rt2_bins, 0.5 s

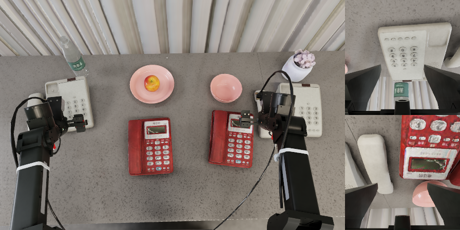R 485 -296 107, 46 0 -89, 1 100 0, 83. L 441 382 114, 55 9 -83, -17 99 0, 71. Camera 152 5 892, 39 1 -92, 4 -100 1

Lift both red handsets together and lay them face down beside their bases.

0 116 150 128 129 125 126 1 117 85 128 127 129 124 22
